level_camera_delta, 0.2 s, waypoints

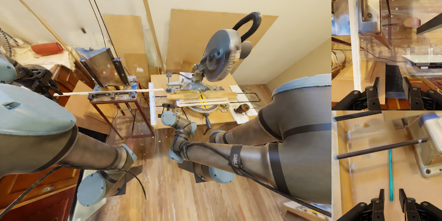R 50 706 323, 5 88 47, 99 0 -11, 30. L -631 504 342, 6 100 0, 11 -1 -99, 46. Camera 753, 5 88 47, 100 -6 0

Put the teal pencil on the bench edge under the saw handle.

R500500500500500500501 L500500500500500500501
